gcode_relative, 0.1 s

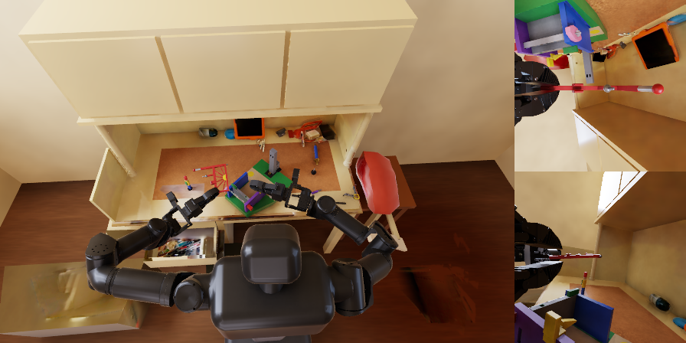R 465 37 201, 38 92 0, 15 -6 -99, 19. L 450 201 184, 57 -81 12, -17 3 99, 7. Camera -165 36 1249, 55 -2 -83, -5 -100 -1

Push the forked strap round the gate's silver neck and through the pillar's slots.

T1 G91 G1 X-6.0 Y-16.1 Z-11.2 A-0.2 B1.7 C-1.7 S19.6
T2 G91 G1 X4.6 Y-7.4 Z-0.2 A5.8 B-2.2 C-2.9 S0.0
